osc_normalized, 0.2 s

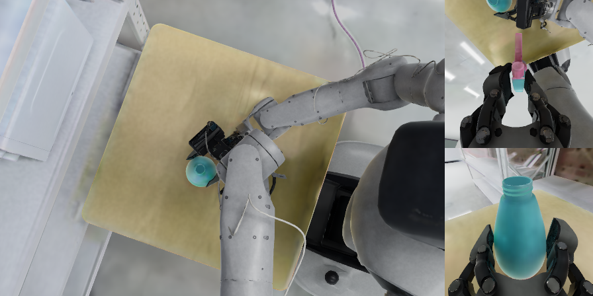R 457 40 85, 58 81 -2, 81 -58 0, 83. L 347 21 337, -1 -1 -100, -47 -88 1, 16. Camera 382 109 1452, 2 -11 -99, -95 -31 1

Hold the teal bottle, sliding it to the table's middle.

[-0.250, -0.044, 0.019, -0.003, -0.001, 0.025, 0.31, 0.003, 0.006, 0.008, 0.007, -0.007, 0.001, 1.00]
